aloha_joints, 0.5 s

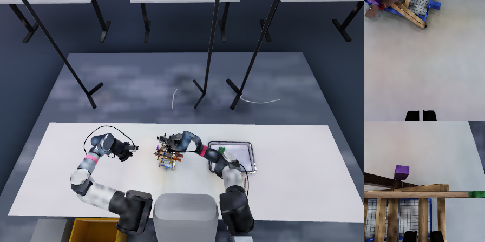R joints -80 -21 50 -79 -48 66 -103, 446 119 202, 31 44 -84, 94 -23 23, 9. L joints -45 87 -33 -82 -66 -74 -3, 357 366 217, 1 -42 -91, -100 -1 0, 0. Camera -103 4 1400, 53 2 -85, 2 -100 -1
[-0.794, 1.518, -0.580, -1.427, -1.160, -1.289, -0.045, 0.00, -1.394, -0.367, 0.871, -1.375, -0.838, 1.154, -1.792, 0.19]

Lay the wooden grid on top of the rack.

[-0.794, 1.518, -0.580, -1.427, -1.161, -1.289, -0.045, 0.00, -1.399, -0.354, 0.848, -1.303, -0.909, 1.145, -1.839, 0.00]
